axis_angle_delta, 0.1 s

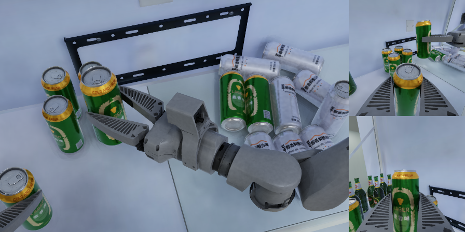R 441 206 252, 42 90 -8, 90 -43 -7, 69. L 283 345 186, 86 -32 -40, -34 -94 2, 70. Camera 24 36 826, 57 6 -82, 10 -100 0

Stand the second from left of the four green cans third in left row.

right position: -1.2 0.1 0.2; rotation: 0.33 -0.01 0.94 1.6; gripper: 5.8
left position: 0.0 0.0 0.0; gripper: 3.0
